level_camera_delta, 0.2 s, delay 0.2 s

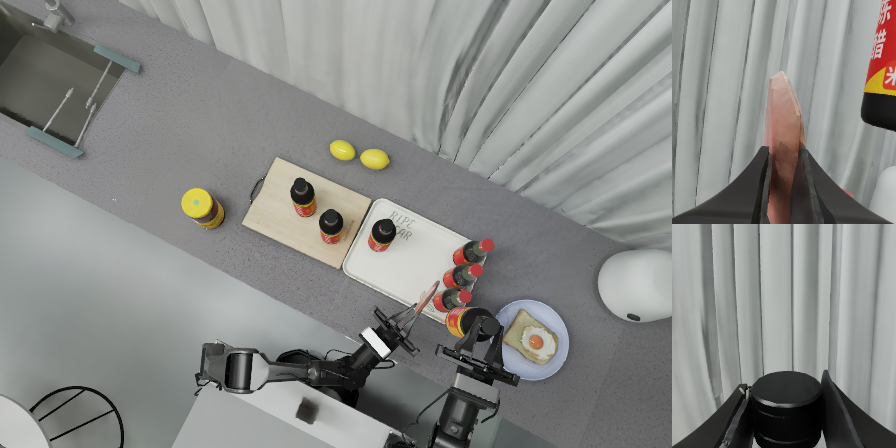R 270 866 1, 36 -13 93, 93 0 -36, 30. L 185 1126 40, 67 -29 68, 69 -9 -72, 10. Camera 1418, 0 98 21, 100 0 0

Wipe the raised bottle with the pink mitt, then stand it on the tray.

R502518515495499502470 L537484450517505503490
